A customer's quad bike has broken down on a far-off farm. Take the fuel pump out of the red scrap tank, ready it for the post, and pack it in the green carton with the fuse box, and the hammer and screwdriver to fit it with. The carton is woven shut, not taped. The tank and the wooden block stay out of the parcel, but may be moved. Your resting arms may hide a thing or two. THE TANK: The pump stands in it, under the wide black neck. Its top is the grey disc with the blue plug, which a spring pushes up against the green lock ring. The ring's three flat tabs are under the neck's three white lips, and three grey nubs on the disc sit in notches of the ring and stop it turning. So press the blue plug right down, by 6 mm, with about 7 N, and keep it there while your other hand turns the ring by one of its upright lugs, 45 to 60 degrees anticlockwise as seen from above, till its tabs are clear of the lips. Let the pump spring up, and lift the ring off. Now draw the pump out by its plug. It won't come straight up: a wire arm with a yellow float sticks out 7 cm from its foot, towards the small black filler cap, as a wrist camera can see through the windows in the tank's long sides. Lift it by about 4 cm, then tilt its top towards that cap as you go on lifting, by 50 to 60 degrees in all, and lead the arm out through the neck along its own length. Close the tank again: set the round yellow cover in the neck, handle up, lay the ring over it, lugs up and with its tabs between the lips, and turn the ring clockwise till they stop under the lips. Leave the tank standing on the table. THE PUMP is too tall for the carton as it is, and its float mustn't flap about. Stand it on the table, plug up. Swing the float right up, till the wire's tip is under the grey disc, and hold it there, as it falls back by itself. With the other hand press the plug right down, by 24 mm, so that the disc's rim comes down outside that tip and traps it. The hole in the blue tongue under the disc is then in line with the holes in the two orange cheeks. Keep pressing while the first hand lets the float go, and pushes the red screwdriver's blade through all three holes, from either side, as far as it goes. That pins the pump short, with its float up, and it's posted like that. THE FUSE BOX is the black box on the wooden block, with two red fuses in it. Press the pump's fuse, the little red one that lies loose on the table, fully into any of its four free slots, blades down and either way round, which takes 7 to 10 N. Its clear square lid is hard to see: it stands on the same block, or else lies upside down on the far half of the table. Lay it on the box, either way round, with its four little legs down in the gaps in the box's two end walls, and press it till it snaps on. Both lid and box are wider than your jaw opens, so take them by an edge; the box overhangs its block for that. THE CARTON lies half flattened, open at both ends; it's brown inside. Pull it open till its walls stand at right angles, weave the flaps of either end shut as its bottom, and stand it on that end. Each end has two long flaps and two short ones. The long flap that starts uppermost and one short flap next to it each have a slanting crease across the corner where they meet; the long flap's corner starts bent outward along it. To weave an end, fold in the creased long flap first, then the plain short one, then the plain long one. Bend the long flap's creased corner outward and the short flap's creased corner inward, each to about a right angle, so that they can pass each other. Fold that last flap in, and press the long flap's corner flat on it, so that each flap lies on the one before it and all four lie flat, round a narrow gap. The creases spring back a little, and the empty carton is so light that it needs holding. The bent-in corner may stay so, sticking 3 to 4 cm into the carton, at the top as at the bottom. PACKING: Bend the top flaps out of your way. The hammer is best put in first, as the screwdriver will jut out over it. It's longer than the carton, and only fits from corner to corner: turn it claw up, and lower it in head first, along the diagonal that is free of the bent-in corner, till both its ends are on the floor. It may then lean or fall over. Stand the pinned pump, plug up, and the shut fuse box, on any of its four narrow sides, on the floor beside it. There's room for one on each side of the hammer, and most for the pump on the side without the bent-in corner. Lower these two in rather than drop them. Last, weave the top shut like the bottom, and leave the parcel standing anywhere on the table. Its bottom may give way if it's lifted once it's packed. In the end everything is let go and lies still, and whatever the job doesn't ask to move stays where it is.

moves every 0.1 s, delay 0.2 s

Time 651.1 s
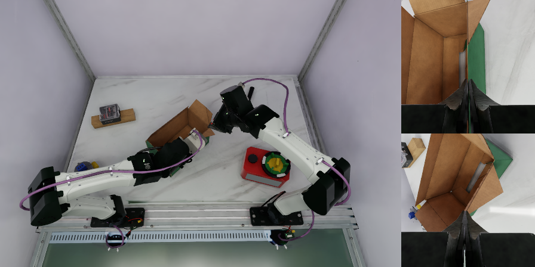C559 R509683368461573557577559477000 L489697351546548575566538435002

L511513498511496508498
L511516496510497508498
L506514498507497506498
L501511501504497504498
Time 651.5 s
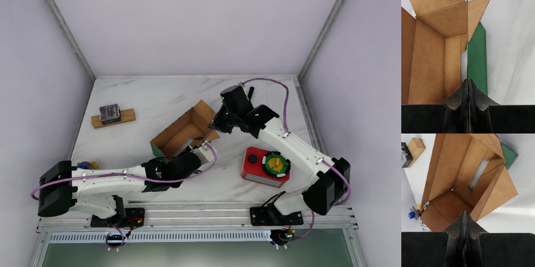C559 R509683368461573557577559477000 L494699349543542580562551440002

L497510504501496502497
L497510504499496501497
L497510504499496501498
L497510503499496501498
